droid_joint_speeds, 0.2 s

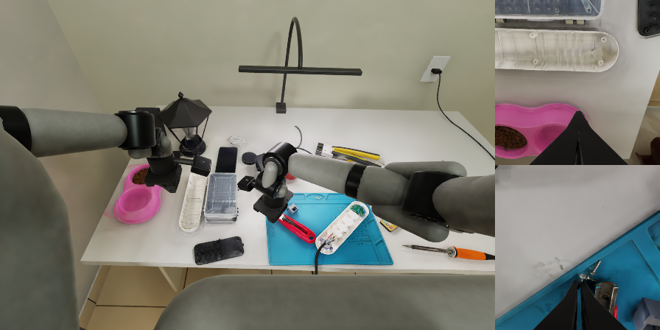R joints -36 11 -61 -77 45 76 7, 439 -15 20, 1 0 -100, 79 -61 1, 3. L joints -64 58 -81 -101 4 33 -53, 451 249 134, 0 0 -100, -100 -1 0, 0. Torso joints 680. Base. Camera 61 60 639, 69 -1 -73, 0 -100 1

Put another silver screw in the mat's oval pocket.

[0.00, 0.07, 0.11, -0.25, 0.24, 0.22, 0.24, 1.00, 0.00, 0.00, 0.00, 0.00, 0.00, 0.00, 0.00, 1.00, 0.000, 0.000, 0.000, 0.00]
